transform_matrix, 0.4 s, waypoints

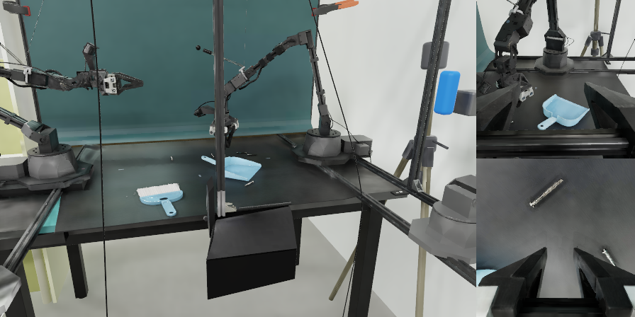R 137 -120 46, 0 0 -100, 77 -64 0, 26. L 0 179 309, 1 -100 0, -100 -1 3, 65. Camera -1128 133 425, 92 -22 -32, -23 -97 0
right matrix: 0.644 0.765 -0.004 0.137 0.765 -0.644 0.000 -0.120 -0.003 -0.003 -1.000 0.046; gripper: 0.026
left matrix: 0.026 -1.000 0.012 0.000 -0.002 -0.012 -1.000 0.179 1.000 0.025 -0.002 0.309; gripper: 0.065

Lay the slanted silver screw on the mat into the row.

right matrix: 0.351 0.936 -0.012 0.129 0.936 -0.351 -0.009 -0.214 -0.012 -0.008 -1.000 0.036; gripper: 0.027
left matrix: 0.025 -1.000 0.011 0.000 -0.002 -0.011 -1.000 0.179 1.000 0.025 -0.002 0.309
